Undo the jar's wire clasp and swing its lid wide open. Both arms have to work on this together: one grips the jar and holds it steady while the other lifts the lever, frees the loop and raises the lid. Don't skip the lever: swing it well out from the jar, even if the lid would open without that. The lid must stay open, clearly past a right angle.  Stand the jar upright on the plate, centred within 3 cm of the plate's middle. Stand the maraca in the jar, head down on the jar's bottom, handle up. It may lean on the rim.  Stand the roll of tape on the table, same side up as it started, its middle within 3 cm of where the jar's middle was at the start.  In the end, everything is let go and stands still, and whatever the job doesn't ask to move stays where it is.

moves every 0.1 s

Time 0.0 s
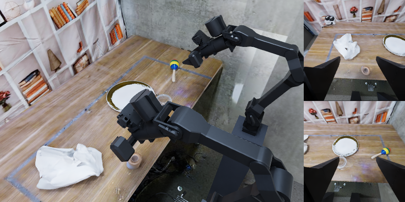C543 R535640471434565537550500587086 L471641363432565535548502588086

R497501501499500499475 L500502507500502500500
R494503502498500499476 L500505515500504500500
R486505503495500497490 L501510533500508500500
R480507503493500496510 L503514547500511500500
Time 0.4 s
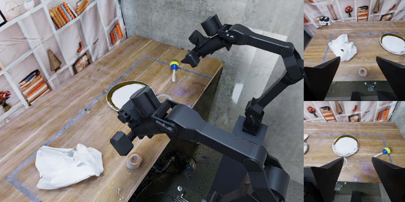C543 R532641472436568535550503587063 L472644372435565540555502584086

R473511504491501494500 L509518557501513500500
R468517505490501492500 L513520560501514500500
R465521505489502492500 L519522561500515500500
R465525504488502491500 L523522559500514499500
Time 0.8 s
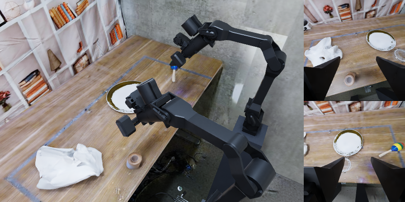C543 R519648474444579525552509585061 L478653396445565552570502571086

R467527503489502491500 L529522557500514500500
R468529502490502491500 L532523555501514500500
R469532500490502491500 L537524552501513500500
R471533499490502491500 L539524549500513499500
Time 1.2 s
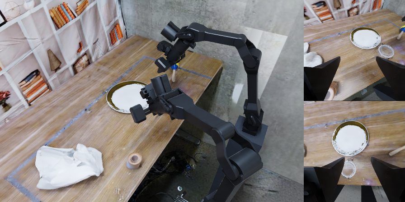C543 R506661475456589515556514581061 L491663417456565562582502557086

R475535498491502491500 L544524545500513499500
R477535498492503492500 L546525542500513500500
R481533496493503493500 L545530540502511501500
R484530496493502493500 L543534538503510501500
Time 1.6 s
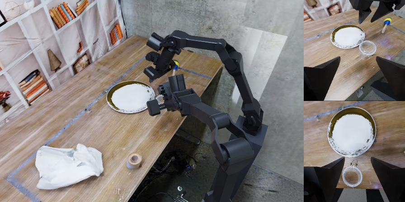C543 R498675474467594506561516578061 L509674434467564569591502542086

R487525496494502494500 L533541531505506501500
R490522496495502495500 L525543526506503502500
R493518497497501496500 L513540515506499502500
R494515497498501497500 L507534509507498502500
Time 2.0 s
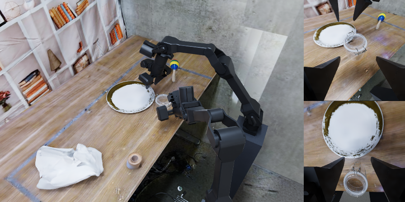C543 R494683473473596502564516575061 L518689442468559574592502538086

R496510498498501498500 L502523503505498501500
R498506499 L501514501504499501500
R500503500 L500505500
L500502500
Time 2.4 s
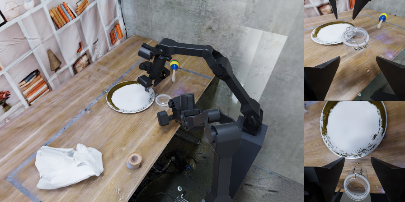C543 R493686472475597500564516575061 L518696443466554577592501540086

hold
hold
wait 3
R503502501498503498480 L499502504502499501500
R506505502496506497480 L497504508504498502500
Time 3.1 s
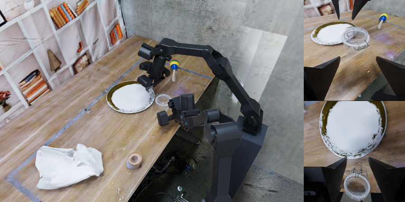C543 R494686472476597500565517574050 L518696443465553577591501541086

R514511505491515494492 L493509515511496505500
R520517507486521492510 L490513521516495507500
R524518507485525490500 L488512522516494507500
R524516506486525490500 L487508523514494506500
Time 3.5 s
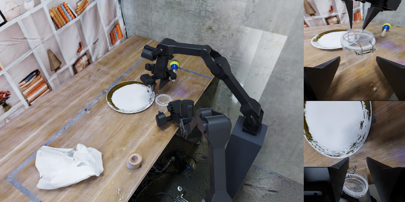C543 R502692475486598488586518547040 L513701452455533583588500548086

R519513504488521491500 L488504520510495505500
R515510504490517493500 L489503518507497503500
R510506502494510496500 L493502513503498502500
R506504501496507497500 L495501508502498501500
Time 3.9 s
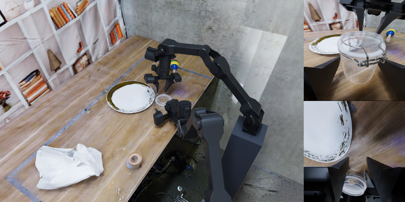C543 R508695477491597479595514526040 L509702458450524583586500552086

R503502500498503498500 L498500503
hold
hold
hold
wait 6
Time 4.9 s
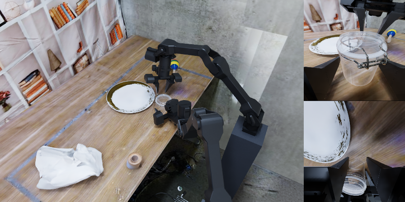C543 R508696476492597478596513524040 L509702458449523583585500552086

R500501498 L499500502500501500460
R501502498499500500500 L499499503500501500460
R502506495497500499500 L500499502500500500460
R502507493496500498500 L500500501500500500460
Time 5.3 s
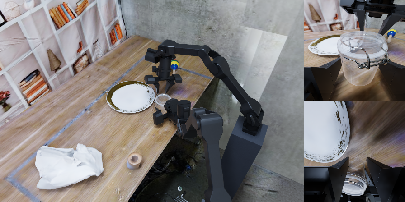C543 R508697475493597476596513524040 L509702459450524583585500552073

R502510491496499498500 L502498500500506501460
R503510491496499498500 L504496498500512501460
R503510490495500497500 L506496496499521502490
R502509491495500497500 L508495496499528502490
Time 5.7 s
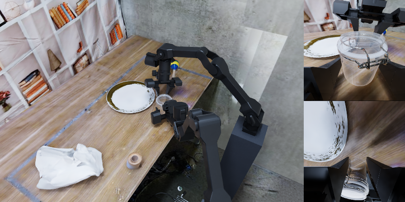C543 R509701472496595471596512524040 L510702458467525591594501534073

R502508491495500497500 L508499495500529502490
R502506491496499497500 L509503495500528502490
R503504492496500497500 L506504497500519502490
R503503493496500497500 L504503499501512501490
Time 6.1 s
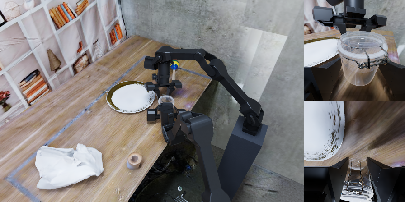C543 R510703468500594465597509524040 L513702456498523597600502502073

R502502495497500498500 L502503499500505500490
R501502496 L501502499
L501502499
L501502500
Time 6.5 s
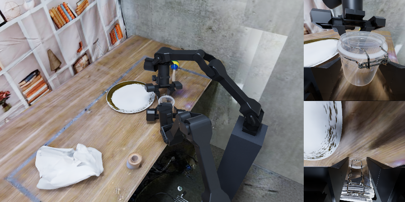C543 R511704467501593463597508524040 L513702456501523597600501499073

L501502500
hold
L500502500
L500502500
L500502500
hold
L500502499
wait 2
R499501499499500499495
R498504498499500499495
R499503497500500500492
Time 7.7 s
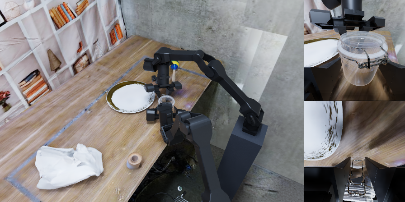C543 R510704467502593462597508524033 L513702456501523597600501499073

R500502498500500500492
R500501500500500500492
R500500500500500500492
R499499502502500500495
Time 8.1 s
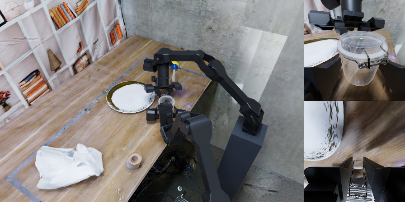C543 R510704466501593463597508524023 L513702456501523597600502499073

R499499506503500500492
R497495512508501501492
R496492517512501501495
R496484520516502502506
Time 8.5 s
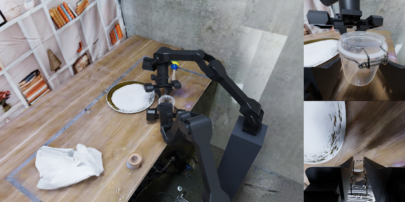C543 R509703470502596473597505525021 L514702456501523597600502499073

R495478520518502502500
R497475512518501502500
R498474506517501502500
R500480502513501502500
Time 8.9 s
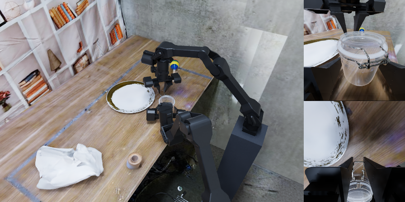C543 R508694475499600497597502524021 L513702456501523597600502499073

R499486498508500502500
R500494498504500501500
R500497500
hold
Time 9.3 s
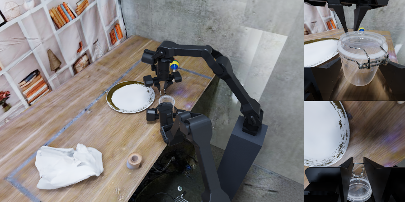C543 R508692475498600503597501525021 L513702456501523597600502499073

R500498499
R499498499
hold
hold
R499498499
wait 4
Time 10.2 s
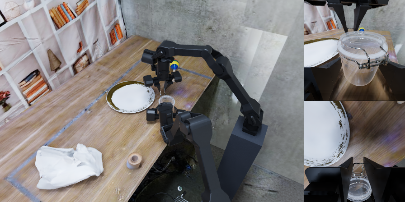C543 R508692475498600503597501524021 L513702456501523597600502499073

R500500500 L500501500500500500514
R500501500 L501500500500500500514
R505502501500507500500 L500500500500497500514
R510502502499514500500 L499499500501494500500
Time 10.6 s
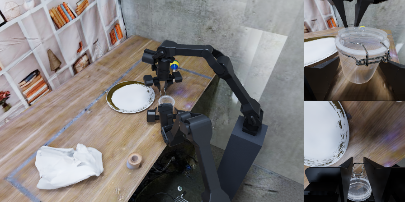C543 R509692475498600503598502519021 L514704456498525597600502501087

R520503501498527500500 L499497501501487499500
R528503500498537500500 L499495501501482499500
R531503495498544500500 L498495501501478499500
R532503492498545500500 L498495501502478499500
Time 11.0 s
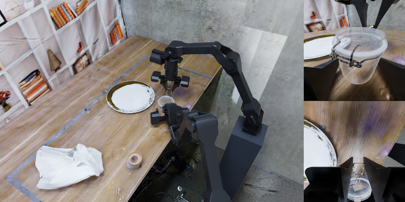C543 R520692474499600502595501468021 L513704456475525594597501526086

R527503489499540500500 L499496501502482499500
R522504488499535500500 L499495500502485499500
R514503490499524500500 L499495500501491499500
R509503493499515500500 L499495501501494500500
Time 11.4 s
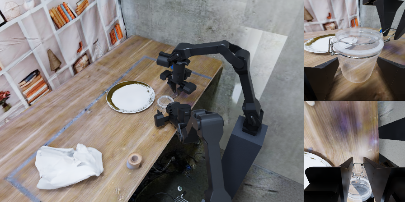C543 R527692470500600502574501432021 L513703456459524588590501543086

R504502497500506500500 L500496501
R502502499 L500495501
L500497501
L500497501
L500497501
L500496501
L500496501
L500496501
L500496501
L500496501
L500496501
L500497501
L499497500
L500497501
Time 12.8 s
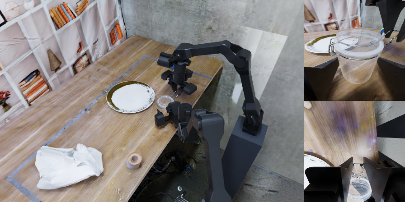C543 R528693469500600502570501429021 L513703456457524587590501545086

hold
hold
L500498501
L500498501
L500498500
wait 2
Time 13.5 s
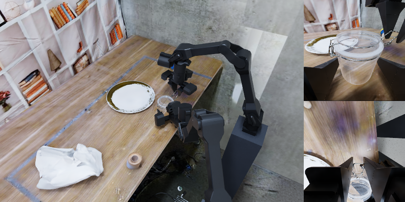C543 R528693469500600502570501429021 L513702456457524587590501545086

R501501499500500500527
R500500500500500500527
R501500500500500500517
hold
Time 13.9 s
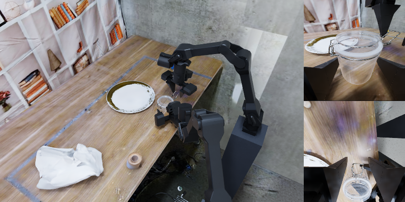C543 R528693469500600502570501429048 L513702456457524587590501545086

hold
hold
hold
R498498499498500501500
R496496497497500503500
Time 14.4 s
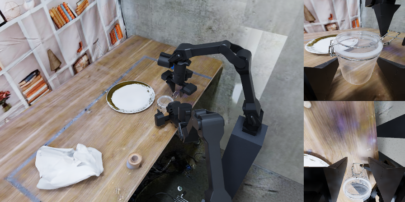C543 R528693469500600502570501429047 L513702456457524587590501544086

R491494492493500507500
R489492488490499510500
R490492490491499509500
R493494492494499506500
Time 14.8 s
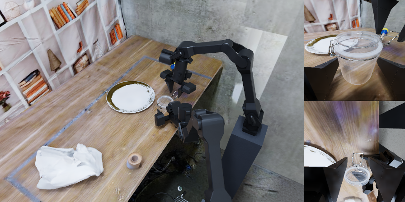C543 R525690465489599490571501429047 L513702456457523587590501544086

R497497497498500503500
hold
hold
hold
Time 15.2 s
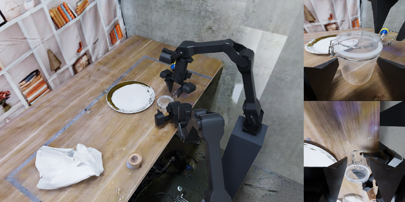C543 R524689465486598488571501429047 L513702456457523587590501544086

hold
R497505496495500504495 L499500501500500500460
R494511492491499508495 L498500503500500500460
R491511490491499509493 L499500503500500500460
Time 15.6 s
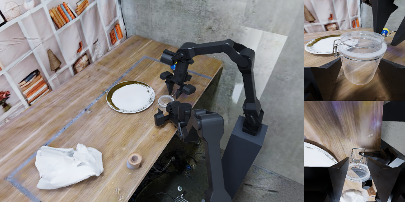C543 R523692463481597483570501429040 L512702456457523587590501545073

R489508489494499507500 L500500501500500500460
R493504492497500503500 L500499500500500500460
R496502495 L500500500500500500460
R498496496 L502500501
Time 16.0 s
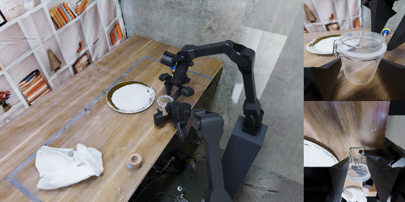C543 R520693462476595479570502429039 L511702456455524586589501546073

R498491497 L502500501
R498487495 L503499502
R496483494 L503500502
R493478491 L503501501
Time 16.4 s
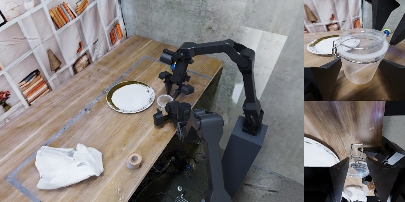C543 R520689461477595479570501429039 L511702456455523586589500546073

R490475489 L503501501
R485476486 L504501501
R480476485498499501500 L504501501
R475479483 L504501501
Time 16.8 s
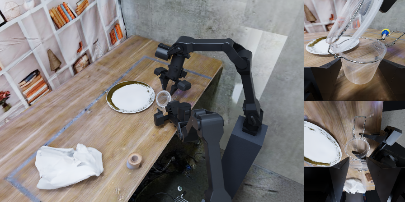C543 R513679455476594477571501430039 L512702456456523587589500545073

R472482484 L502501501
R472490482
R473495481
R478501482
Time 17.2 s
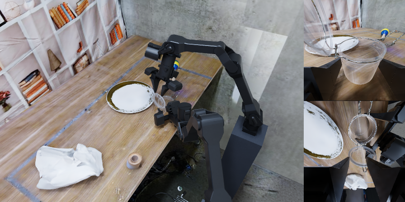C543 R502675448476594477571501430038 L512702457456523587589500545073

R482504484
R488506489
R492505492
R496503497
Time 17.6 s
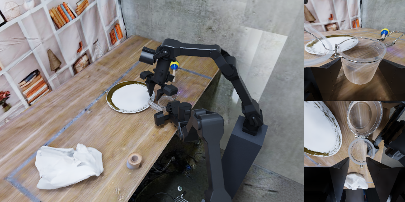C543 R498677444476594477571501430038 L512702457456523587589500545073

hold
hold
hold
hold
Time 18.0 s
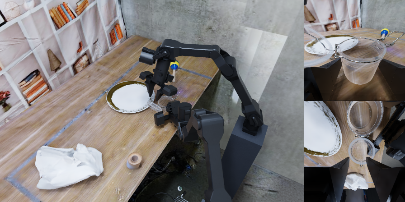C543 R498677444476594477571501430038 L512702457456523587589500545073

R504499505500500501521
R508497511500500501521
R518493525500500500510
R526490536
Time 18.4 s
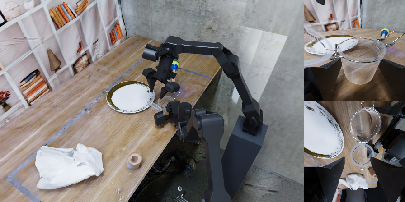C543 R503676451476594477571501429059 L512702457456523587589500545073

R522495551509493501500
R512502559518486503500
R508506565525477502500
R508507566527473500500
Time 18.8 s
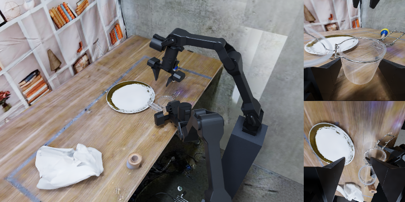C543 R508676474476597494584518449059 L512702457456523587589500545073

R511505564527468497500
R514504561527465494500
R515502555524463490500
R515502549522462488500
